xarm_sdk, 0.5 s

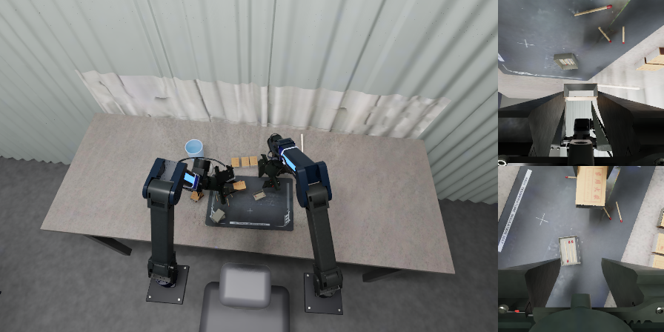R 406 -41 100, -16 37 -92, 93 36 -2, 51. L 377 74 96, 22 -75 -62, 96 29 -1, 36. Camera -100 -21 1161, 48 3 -88, 6 -100 0
right.set_servo_cartesian([406.1, -41.2, 100.2, -178.9, -23.7, 110.6])
right.set_gripper_position(512)
left.set_servo_cartesian([376.9, 74.2, 96.2, -179.4, 51.5, 107.2])
left.set_gripper_position(365)

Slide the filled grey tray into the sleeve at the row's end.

right.set_servo_cartesian([392.4, -49.1, 56.7, -179.7, -32.3, 116.3])
right.set_gripper_position(523)
left.set_servo_cartesian([358.0, 98.9, 86.9, -179.8, 51.5, 106.2])
left.set_gripper_position(264)
